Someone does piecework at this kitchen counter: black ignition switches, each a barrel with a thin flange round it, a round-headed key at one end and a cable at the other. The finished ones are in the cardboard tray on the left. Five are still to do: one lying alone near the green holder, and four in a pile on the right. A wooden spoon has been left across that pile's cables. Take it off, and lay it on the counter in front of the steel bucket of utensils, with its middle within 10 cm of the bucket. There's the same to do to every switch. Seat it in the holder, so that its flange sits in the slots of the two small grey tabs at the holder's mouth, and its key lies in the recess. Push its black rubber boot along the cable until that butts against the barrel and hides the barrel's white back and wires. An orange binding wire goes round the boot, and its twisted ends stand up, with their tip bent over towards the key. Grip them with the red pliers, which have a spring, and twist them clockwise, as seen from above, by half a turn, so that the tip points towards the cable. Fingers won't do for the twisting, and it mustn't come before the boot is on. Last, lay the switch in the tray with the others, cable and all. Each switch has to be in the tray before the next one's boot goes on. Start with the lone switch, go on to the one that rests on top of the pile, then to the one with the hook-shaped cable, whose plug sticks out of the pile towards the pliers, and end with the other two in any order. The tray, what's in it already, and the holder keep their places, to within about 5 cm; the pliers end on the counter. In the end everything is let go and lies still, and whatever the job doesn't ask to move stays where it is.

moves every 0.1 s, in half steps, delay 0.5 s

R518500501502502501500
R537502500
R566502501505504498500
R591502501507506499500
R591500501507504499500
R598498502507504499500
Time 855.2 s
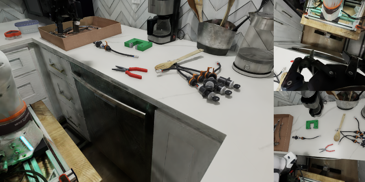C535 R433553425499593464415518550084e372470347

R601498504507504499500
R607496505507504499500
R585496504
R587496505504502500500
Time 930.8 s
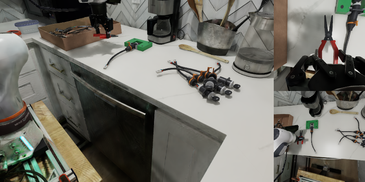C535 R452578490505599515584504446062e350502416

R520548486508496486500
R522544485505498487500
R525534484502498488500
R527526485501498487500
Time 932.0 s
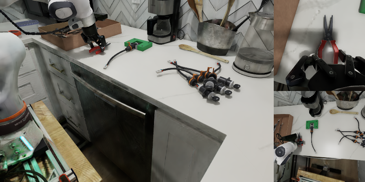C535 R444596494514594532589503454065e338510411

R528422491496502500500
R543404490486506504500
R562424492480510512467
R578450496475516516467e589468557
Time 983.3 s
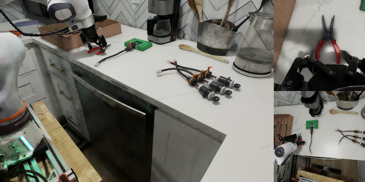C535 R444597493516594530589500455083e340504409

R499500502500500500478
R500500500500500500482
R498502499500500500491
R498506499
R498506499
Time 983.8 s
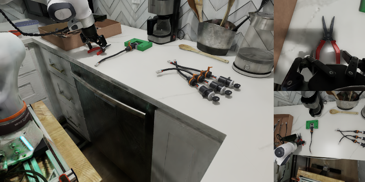C535 R444597493516594531589500455076e340504409

R498506499
R498506499
R498506499
R498506499
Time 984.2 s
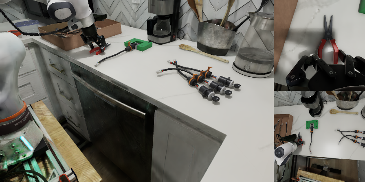C535 R444597493516594531589500455062e340504408

R498506499
R498480499
R498454499
R503414499497494501500
R507378499495488502500
R519384506491474504500
R527404513490464506500
R536434518486454508500
R543450517484450507500e594444528
R546456519484448507500
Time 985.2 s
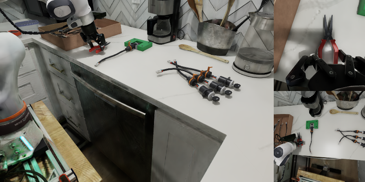C535 R444590493516594530591499458062e341502408

R545460523484446505500
R542460524484446505500
R542460524482446504500
R540462523481446501500
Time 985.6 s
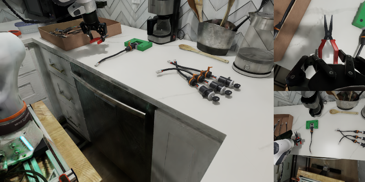C535 R449581494507596526598498480062e349496409

R542462519482448499500
R543464517480448498500
R543464513480448495500
R544466511480448495500
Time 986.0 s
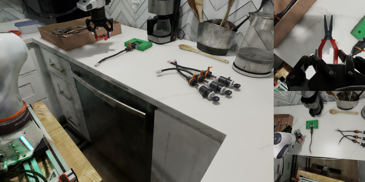C535 R454578496500598521600499504062e359492412

R545466509479448493500
R543468508479448493500
R544470507477448492500
R545472505478448490500
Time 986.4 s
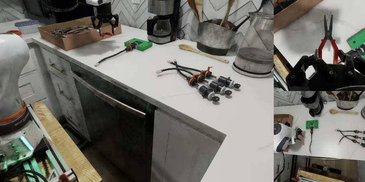C535 R459575499497599514595499531062e368490416

R546472503479450488500e547508518
R547476501479450488500e544506516
R546478501481450489500
R546480501483448490500
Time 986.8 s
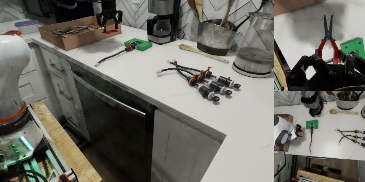C535 R465572502498600507583498556062e375491420

R548482500485448489500
R548486500487448490500
R550490501487448490500
R552494502489448491500
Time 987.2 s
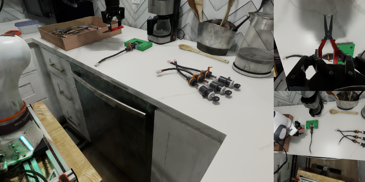C535 R471570504503600502564497576062e381492422

R554496503489448491500
R554496503492448491500
R554498503492448491500
R552498502491448492500
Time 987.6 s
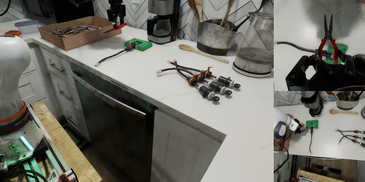C535 R476568506506600501540497591062e385492423

R552500502491448492500e544498500
R552500502491448492500e545500498
R552500502492448493500
R552500502492448493500
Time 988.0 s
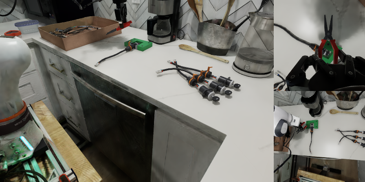C535 R483567508510599503510496599062e390493423

R553502500492448493500
R553506500493448492500
R553508500493446492500
R553510500492446493500
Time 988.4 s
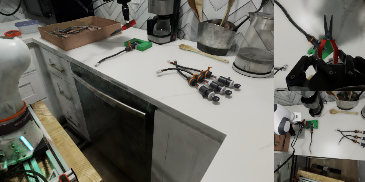C535 R489567511511599506485496599062e394492423

R551510499492448493500
R550512501492452493500
R546512501492456493500
R539514499493464496500
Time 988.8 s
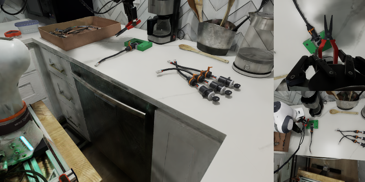C535 R495566513512599511458495591062e399492422

R529516498492476498500
R524524495492484498500
R517532494492490498500
R517540494491490500500
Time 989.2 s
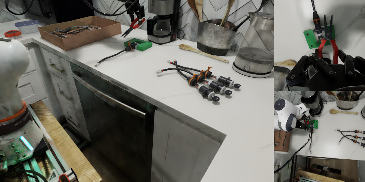C535 R501565514511598514435497576062e404493422

R519542495494490499500
R521542491494494499500
R521538491492498498500
R518536489491500500500
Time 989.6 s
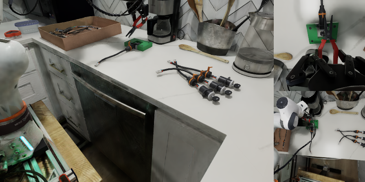C535 R503565515511598515427498568062e407493422

R518536489491500500500e515516511
R518534489491502500500
R519532488492502498500
R519524488490502497500
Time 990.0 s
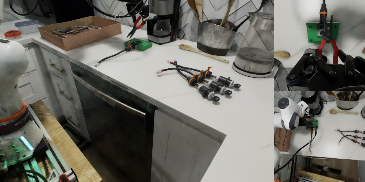C535 R503566516510598517424497564062e408493422

R514518492493502496500
R508510498495500497500
R503504499
hold
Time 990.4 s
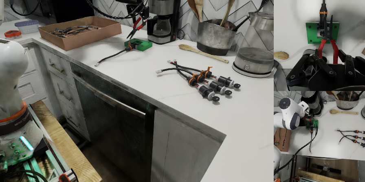C535 R504568515509598516424496564062e409494422

R500496500
R499496497
hold
hold
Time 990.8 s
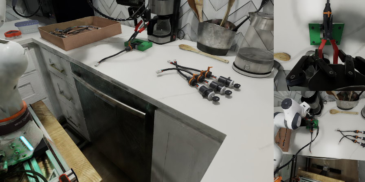C535 R506571514511599513423500564062e410495423

hold
hold
hold
hold
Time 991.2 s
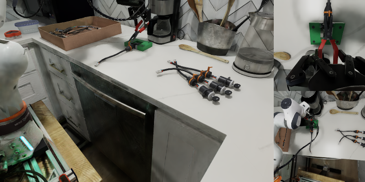C535 R506571515511599513423500564062e410496423

hold
R497498498
R496498500
R496498500
R496498500
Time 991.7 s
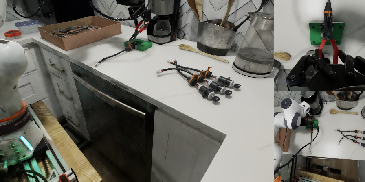C535 R506570514511599513424500565062e410495423

R496498500
hold
R490506494
R481514489500498500500
R475520484
R472522480
R479516484
R489510487
R496506491
R500504491
R501504494502498497460
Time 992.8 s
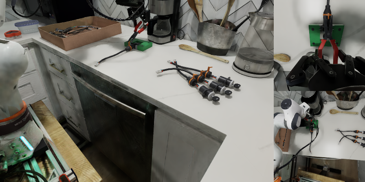C535 R503572513510599512423500564062e409495423

R501504494502498497460
R500502496502498497460
R500502496501498498460
R500502496500498500460
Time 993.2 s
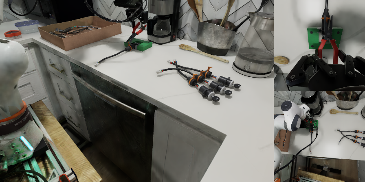C535 R502573512509599512423499564062e408493422

R499504497500498500460
R499504497
R499504497
R501504498
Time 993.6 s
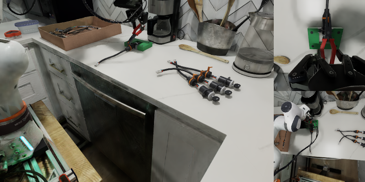C535 R502573512511599513424500564051e407492421

R501504498
R507506495499508502490
R514508492499516502490
R521508484499530502490
